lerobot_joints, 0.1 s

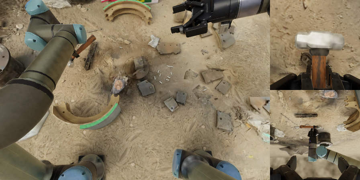R joints 74 -92 90 -81 -28 -98, 539 -73 481, 18 86 -47, -98 20 0, 85. L joints 90 -61 84 -113 -96 59, 659 414 122, -2 -9 -100, 84 53 -6, 32. Camera 182 69 817, 31 -2 -95, -3 -100 1
{"right_j1.pos": 74.0, "right_j2.pos": -92.5, "right_j3.pos": 90.1, "right_j4.pos": -81.0, "right_j5.pos": -28.3, "right_j6.pos": -97.5, "right_grip.pos": 97, "left_j1.pos": 89.9, "left_j2.pos": -60.9, "left_j3.pos": 84.3, "left_j4.pos": -112.7, "left_j5.pos": -95.9, "left_j6.pos": 58.8, "left_grip.pos": 37}

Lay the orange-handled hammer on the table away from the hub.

{"right_j1.pos": 74.0, "right_j2.pos": -92.5, "right_j3.pos": 90.1, "right_j4.pos": -81.0, "right_j5.pos": -28.3, "right_j6.pos": -97.5, "right_grip.pos": 97, "left_j1.pos": 94.3, "left_j2.pos": -58.2, "left_j3.pos": 82.9, "left_j4.pos": -108.6, "left_j5.pos": -84.2, "left_j6.pos": 57.4, "left_grip.pos": 0}
